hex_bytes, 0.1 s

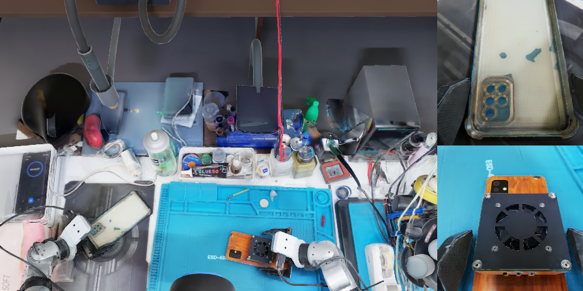R 92 1015 210, -83 53 18, 22 2 97, 82. L -332 1027 262, 60 61 51, 65 -1 -76, 81. Camera 1043, -2 89 45, 100 2 0

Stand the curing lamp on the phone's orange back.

85D80A7CA800800800013800800800800800800817
